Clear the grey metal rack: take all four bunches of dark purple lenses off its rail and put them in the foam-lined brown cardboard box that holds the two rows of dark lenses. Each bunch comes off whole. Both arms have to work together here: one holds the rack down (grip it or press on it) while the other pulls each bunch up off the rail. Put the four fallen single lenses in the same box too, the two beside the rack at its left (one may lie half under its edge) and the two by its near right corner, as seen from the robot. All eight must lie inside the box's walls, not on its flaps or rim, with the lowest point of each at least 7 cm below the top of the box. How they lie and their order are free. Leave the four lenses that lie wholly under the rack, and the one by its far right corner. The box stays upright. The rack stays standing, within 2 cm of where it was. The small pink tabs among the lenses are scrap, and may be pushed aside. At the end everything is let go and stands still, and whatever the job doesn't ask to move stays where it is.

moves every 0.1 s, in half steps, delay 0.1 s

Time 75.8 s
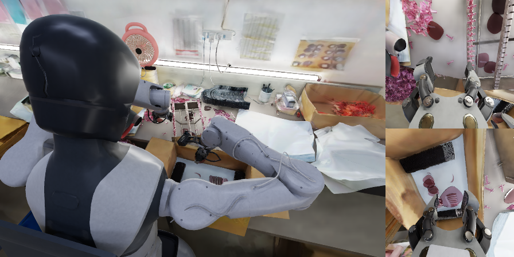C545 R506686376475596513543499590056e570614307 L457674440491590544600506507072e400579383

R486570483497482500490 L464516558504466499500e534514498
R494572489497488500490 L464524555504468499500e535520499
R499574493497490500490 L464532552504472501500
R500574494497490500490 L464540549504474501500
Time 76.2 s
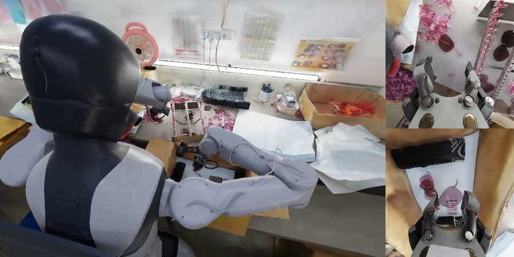C545 R504698374474596510533499594056e570616310 L450677450484589543596505528072e404581383

R500574494497492500490 L471542539501478499500
R500570494497492500490 L477538531500484500500e530528499
R500548494 L486522520500490500500e536510488
R501538496 L493506507
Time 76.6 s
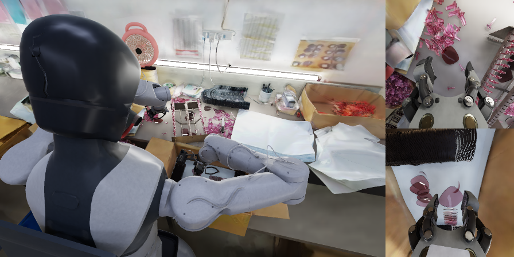C545 R504712374473596508527500596056e569620315 L445685458478589541591504541072e408588385

R501536499500498500490 L497498503
R503538497
R501532496499498499490 Le521492488
R501518499 Le524492485
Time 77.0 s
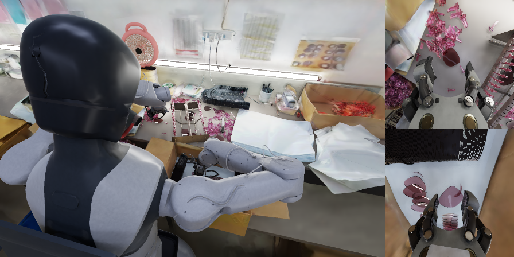C545 R504718374473596507525500597056e568622317 L444685458478589540591503542072e411588383

R500514500 L499496501
R501514501
R501516499
R501514499
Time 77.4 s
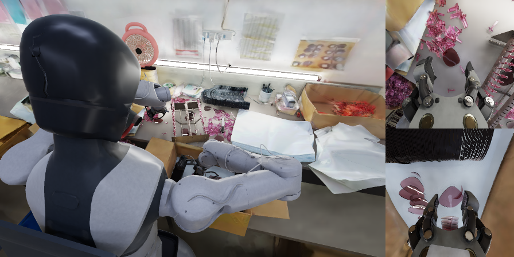C545 R504721374473596507525500597056e568622318 L444685458477588541591504542072e413587382

R501514499 Le516496490
R501514499 Le516496490
R501514499
R503508500500500500518
